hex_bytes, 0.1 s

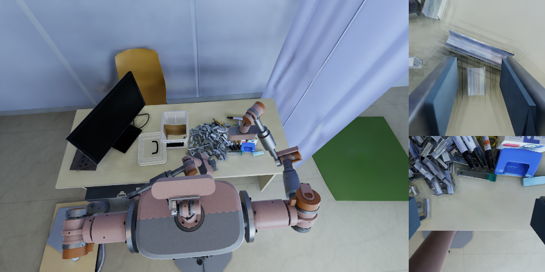R 172 1027 558, 0 98 18, 100 -1 7, 77. L 32 1242 485, 49 85 18, 36 0 -93, 28. Camera 1261, -2 87 50, 100 2 0

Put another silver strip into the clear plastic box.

800800800800800800003804807801800800800BAF
